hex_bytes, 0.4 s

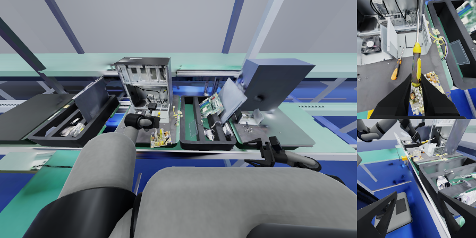R 330 466 225, -88 34 33, 35 0 94, 90. L -150 483 443, 13 74 66, 98 0 -19, 22. Base. Camera 602, 0 72 70, 100 1 0

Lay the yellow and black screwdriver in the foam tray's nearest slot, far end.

80080080080080080001A800800800800800800F0D8A0738800
